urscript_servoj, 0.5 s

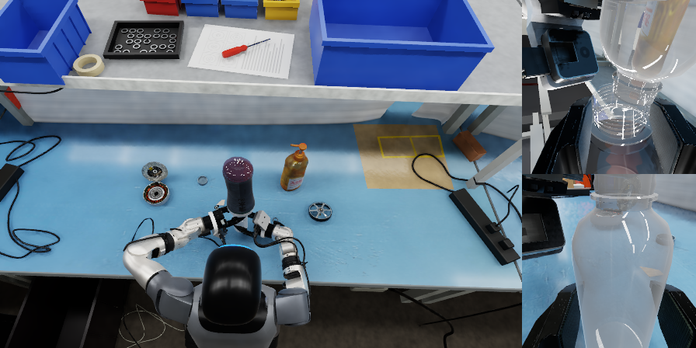R joints -28 -13 10 24 7 -5 57, 310 19 62, 33 94 -9, 94 -33 0, 49. L joints -59 59 -84 -1 99 29 22, 307 11 147, 43 -90 -5, 88 44 -18, 38. Camera -93 -47 1066, 51 0 -86, 4 -100 3
servoj([-0.4925, -0.2356, 0.1667, 0.4188, 0.1285, -0.0897, 0.9897]) # right
rq_move(103) # right
servoj([-1.0326, 1.0230, -1.4597, -0.0240, 1.7276, 0.5094, 0.3850]) # left
rq_move(138) # left

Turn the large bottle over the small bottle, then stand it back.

rq_move(234) # right
servoj([-1.0316, 1.0323, -1.4491, -0.0096, 1.7326, 0.5129, 0.3854]) # left
rq_move(255) # left
